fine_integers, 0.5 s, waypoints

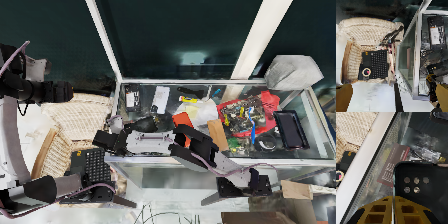R 230 187 15, 56 19 -80, 35 -94 2, 1. L 271 354 307, 47 0 -88, 2 -100 1, 94. Camera -96 -16 865, 46 0 -89, -3 -100 -1
23012,18675,1501,-28537,-5274,-9452,71,27139,35413,30679,30411,304,7627,9400

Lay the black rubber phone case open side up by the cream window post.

23906,15642,7501,-28690,-5297,-8896,0,27148,35411,30694,30408,299,7639,9400
